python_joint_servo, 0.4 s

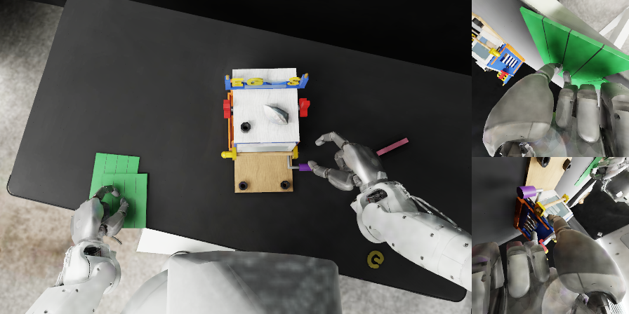R joints 100 -44 -57 93 -44 -44 11, 430 -105 108, 8 72 -69, -99 14 3, 40, tips -49 -71 199, -46 -120 200, -24 -78 96, -5 -82 91, 16 -87 80. L joints -31 -30 78 97 -108 -40 -16, 224 344 17, 55 -26 -79, 41 91 -2, 9, tips -40 86 192, -41 101 192, -25 77 99, -5 79 94, 14 83 85. Camera 245 48 1012, 15 4 -99, 24 -97 0
right.servo_j([1.747, -0.761, -0.992, 1.626, -0.773, -0.761, 0.199])
right.gripper.move(0.040)
right.move_thumb(-0.049, -0.071, 0.199)
right.move_index(-0.046, -0.120, 0.200)
right.move_middle(-0.024, -0.078, 0.096)
right.move_ring(-0.005, -0.082, 0.091)
right.move_little(0.016, -0.087, 0.080)
left.servo_j([-0.541, -0.527, 1.361, 1.694, -1.882, -0.701, -0.272])
left.gripper.move(0.009)
left.move_thumb(-0.040, 0.086, 0.192)
left.move_index(-0.041, 0.101, 0.192)
left.move_middle(-0.025, 0.077, 0.099)
left.move_ring(-0.005, 0.079, 0.094)
left.move_little(0.014, 0.083, 0.085)

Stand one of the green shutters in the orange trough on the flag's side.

right.gripper.move(0.042)
left.servo_j([-0.560, -0.496, 1.382, 1.701, -1.906, -0.681, -0.266])
left.gripper.move(0.010)
